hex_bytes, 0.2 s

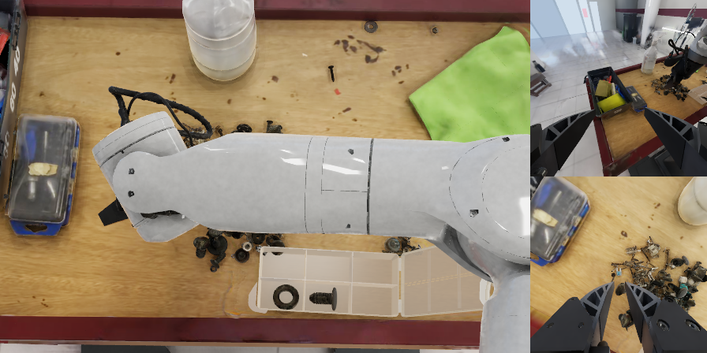R -123 856 206, -10 98 18, 88 0 48, 18. L -436 685 104, 32 59 75, 91 2 -41, 90. Camera 918, 0 96 26, 100 0 0

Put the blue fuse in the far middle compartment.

82F80089B8048017E0C85800800800800800800000
